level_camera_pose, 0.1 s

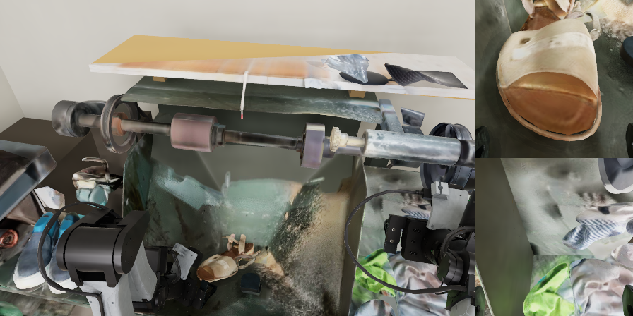R 341 463 370, 14 56 82, 99 1 -17, 98. L -100 798 453, 56 66 51, 79 -24 -56, 98. Camera 776, 0 62 78, 100 -1 0
R585616343514556582599501483098 L475700363556566551579476444098

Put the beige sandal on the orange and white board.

L478700371556559558580481443098
